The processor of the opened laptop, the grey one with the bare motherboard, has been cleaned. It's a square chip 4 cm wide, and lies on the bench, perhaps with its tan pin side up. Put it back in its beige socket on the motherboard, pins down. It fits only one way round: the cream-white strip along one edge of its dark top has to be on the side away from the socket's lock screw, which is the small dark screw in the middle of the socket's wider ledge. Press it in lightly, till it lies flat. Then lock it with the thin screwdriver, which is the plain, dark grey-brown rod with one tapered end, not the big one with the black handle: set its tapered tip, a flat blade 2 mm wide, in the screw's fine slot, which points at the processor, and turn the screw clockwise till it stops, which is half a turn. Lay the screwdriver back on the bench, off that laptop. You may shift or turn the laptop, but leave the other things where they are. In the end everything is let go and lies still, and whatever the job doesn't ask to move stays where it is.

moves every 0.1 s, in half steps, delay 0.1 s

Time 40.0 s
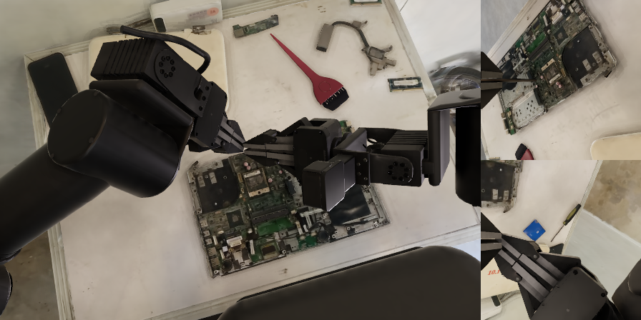C575 R507642295416550522489445582005e635593277 L501646296547587488527499596005e421617246

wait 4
L500500500500500500518
L500500500500500500518
L500498500500500500515
L500500500500500500505
hold
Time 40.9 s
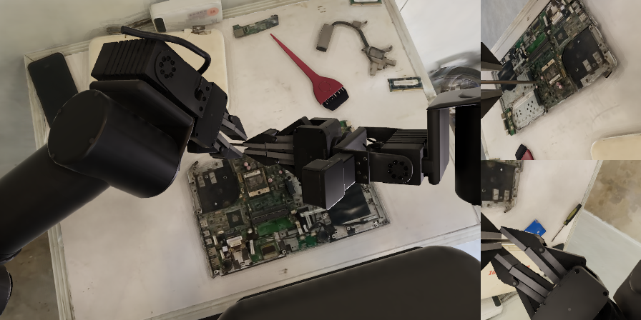C575 R507642295416550523489445582005e635593277 L501646296547587487527499596022e421617246

hold
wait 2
L493488503505502505500
L485476505512504510500
R503508492503498492496 L460474495520504516500
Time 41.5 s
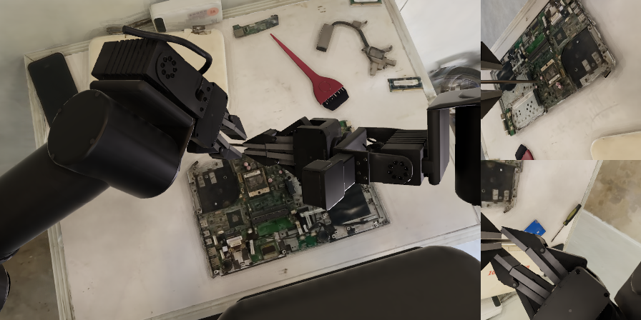C575 R507642295416550522489445582005e635593278 L500644296544589490529497596022e419615245

R507516485505496483496 L438482481522504516500
R504516480503494482496 L432488474520504516500
R501510484503494482496 L432496470518504515500
R502508486504494478496 L435502466518504515500
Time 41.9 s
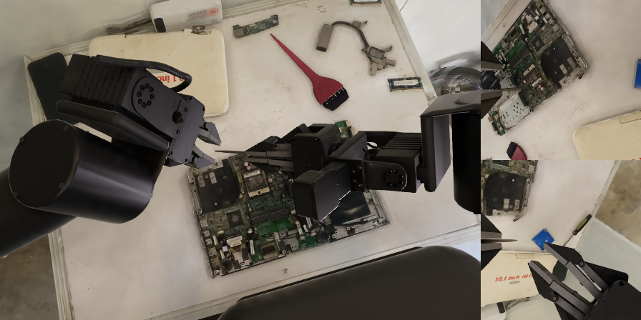C575 R508646292423560522480445581005e632592281 L488641292534594502533487593022e411609238

R500502488506492479496 L434506462516502515500
R497498493504494489496 L454506472510502510500
R499500494502494488496 L454508473510502510500
R504506491504494480496 L445508468512502510500
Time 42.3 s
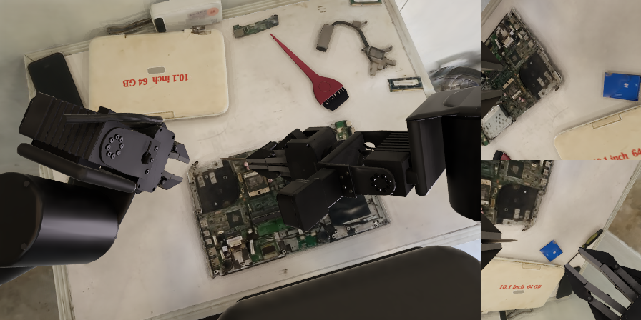C575 R509647290431569520469446579005e627590286 L478642286526596510537480591022e403605226

R500502490505492481496 L436510460512502512500
R497500491502494488496 L454508473508502510500
R499502494502494486496e470476521 L454506473508502512500
R502506490503492482496e461470527 L443504467512504514500
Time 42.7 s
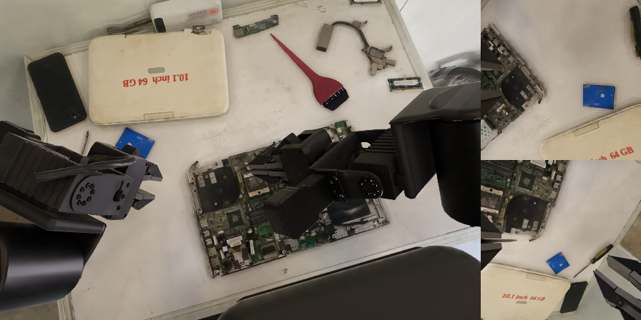C575 R510648288439577518460449576005e621587290 L468644280519597517540476588022e397599212

R501504494504492480496 L438506462514502515500
R501504496502494486496 L452506471508500510500
R499504494501492482496 L477504484
R506512489501488470496 L492500497
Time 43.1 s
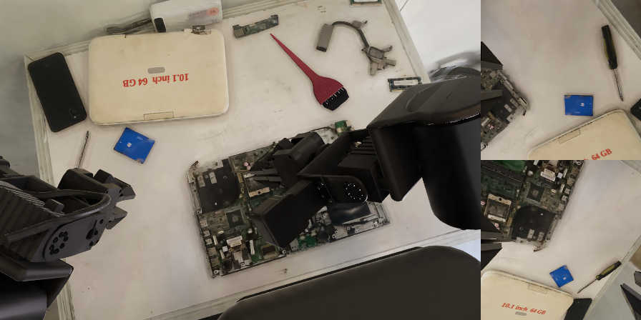C575 R511650286449585516449455573005e612582295 L459644275513597523543474586022e394593201

R502510488504484468496
R502512490502484468496
R503516492500484467496
R501516496500484467496e425440511
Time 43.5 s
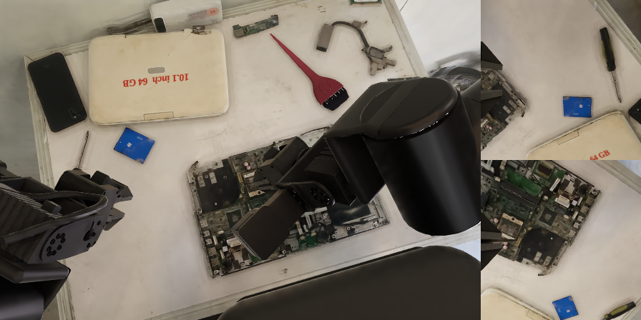C575 R512653283469594511431470566005e598575300 L459644275513597523543474586022e394592200

R503518496499486469496e430442506
R502514502501486474496
R502512502500490480496
R502510502500494486496
